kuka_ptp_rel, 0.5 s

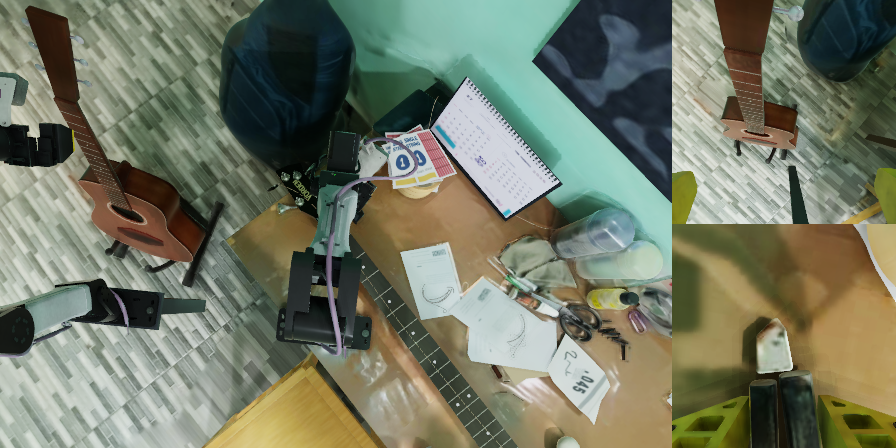R joints -1 93 48 -28 11 30, 317 -266 23, 29 -20 -94, -54 -84 1, 34. L joints 12 78 98 -84 7 11, 275 268 297, 45 -3 -89, -1 -100 3, 94. Camera 53 -250 1044, 17 2 -99, 10 -99 0

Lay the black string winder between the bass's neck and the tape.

R: PTP_REL {A1 0.08, A2 1.61, A3 -0.85, A4 2.26, A5 0.19, A6 0.05}
R: GRIP(27.3)
